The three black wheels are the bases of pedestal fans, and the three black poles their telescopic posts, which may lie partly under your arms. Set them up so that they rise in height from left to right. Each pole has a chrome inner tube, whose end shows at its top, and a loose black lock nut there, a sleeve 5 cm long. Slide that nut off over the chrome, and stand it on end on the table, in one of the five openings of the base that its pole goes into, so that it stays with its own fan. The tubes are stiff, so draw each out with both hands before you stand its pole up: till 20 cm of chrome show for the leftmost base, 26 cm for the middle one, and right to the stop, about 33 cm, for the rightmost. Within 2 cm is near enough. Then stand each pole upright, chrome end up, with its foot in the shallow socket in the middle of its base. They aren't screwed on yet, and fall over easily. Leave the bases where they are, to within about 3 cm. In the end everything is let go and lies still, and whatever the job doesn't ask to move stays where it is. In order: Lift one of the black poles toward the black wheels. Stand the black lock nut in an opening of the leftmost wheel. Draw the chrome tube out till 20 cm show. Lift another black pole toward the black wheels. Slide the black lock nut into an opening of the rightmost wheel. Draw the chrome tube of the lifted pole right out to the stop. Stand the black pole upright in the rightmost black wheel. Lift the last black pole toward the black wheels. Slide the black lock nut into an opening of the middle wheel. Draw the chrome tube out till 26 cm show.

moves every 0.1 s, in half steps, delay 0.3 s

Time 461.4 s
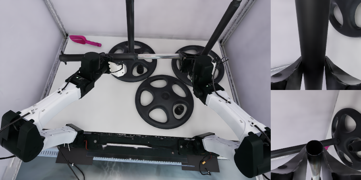C562 R558642377505528596506596472024 L461649380537541583504589454037

R512504501500506494490 L484506501498492504490
R510502501500506496490 L488502501500494504490
R510500503500506496490 L492500501500494502490
R510500503500506496490 L494500500
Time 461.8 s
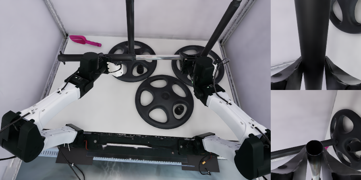C562 R558643376505529596506595471024 L458650381535543584504588453037

R510500501500506496490
R510500501502506496490
R508500501502504496490
R508500501
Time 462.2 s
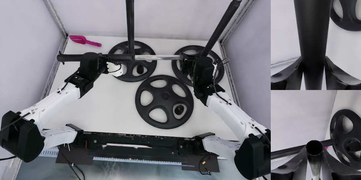C562 R559643376506529595506595471024 L457650381532543584504588454037

R506500502 L506498500
R506502502 L506498500
R504502502 L506498500
R502502502 L506498500
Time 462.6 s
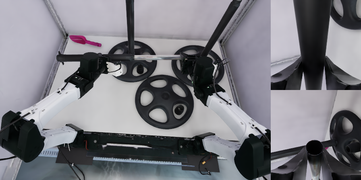C562 R559643376507529596507595471024 L456650381531543585504588453037

L506498500
L506498500
L506498500
L504498500
